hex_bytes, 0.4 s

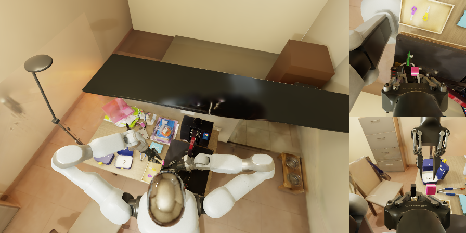R -71 1197 364, -87 49 -1, 8 15 99, 14. L -89 1161 408, 54 82 -20, 12 17 98, 30. Camera 1455, 1 83 56, 100 -1 0

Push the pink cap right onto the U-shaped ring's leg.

87384A7FD7D6A4F7FDFEE8467C477E81A497816B42
